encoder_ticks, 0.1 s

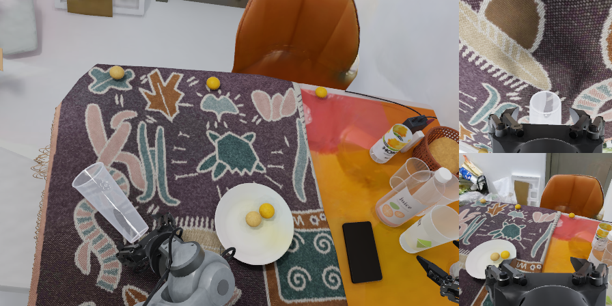R joints 43 -63 -106 138 41 -19 -17, 298 -342 286, 80 19 -57, 24 -97 1, 89. L joints 53 -69 18 -91 110 4 70, 454 152 35, 58 25 -78, -58 79 -18, 84. Camera 148 203 868, 49 -28 -83, -14 -96 24
2541,1336,845,3619,2513,1833,1860,89,2651,1263,2255,1007,3300,2093,2845,84

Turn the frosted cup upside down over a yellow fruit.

2541,1336,845,3619,2513,1833,1860,89,2650,1254,2243,1035,3302,2089,2829,77
